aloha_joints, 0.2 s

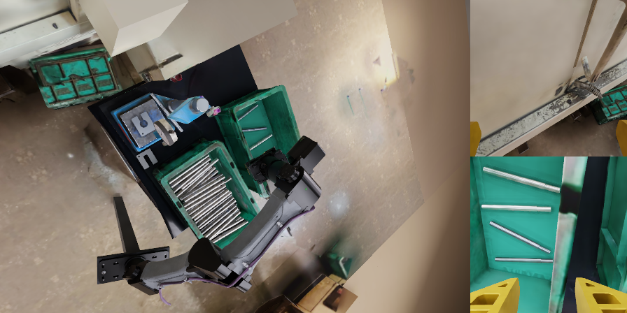R joints -40 130 137 -88 7 108, 344 -623 175, 5 -20 -98, -52 83 -19, 36. L joints 19 52 64 -47 15 10, 274 361 302, 84 2 -55, 2 -100 -1, 93. Camera 447 -201 852, -12 -45 -88, 5 -89 45
[0.334, 0.903, 1.122, -0.820, 0.258, 0.182, 1.00, -0.700, 2.267, 2.397, -1.533, 0.114, 1.884, 0.38]

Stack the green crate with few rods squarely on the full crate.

[0.334, 0.903, 1.122, -0.820, 0.258, 0.182, 1.00, -0.719, 2.315, 2.431, -1.594, 0.122, 1.939, 0.39]
